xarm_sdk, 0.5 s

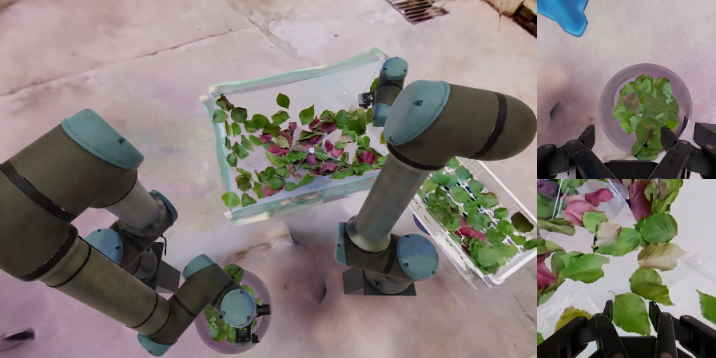R 576 -453 456, 20 -20 -96, 98 3 20, 51. L -131 41 372, 0 0 -100, -8 100 0, 85. Camera -164 -12 1363, 45 -1 -89, 1 -100 2
right.set_servo_cartesian([576.3, -452.6, 455.9, 168.5, 11.5, 89.6])
right.set_gripper_position(499)
left.set_servo_cartesian([-131.0, 41.2, 372.4, -179.8, -0.2, -175.2])
left.set_gripper_position(827)

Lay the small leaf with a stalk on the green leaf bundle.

right.set_servo_cartesian([579.7, -457.8, 489.2, 168.1, 11.4, 89.9])
left.set_servo_cartesian([-130.8, 41.4, 372.4, -179.8, -0.2, -175.2])
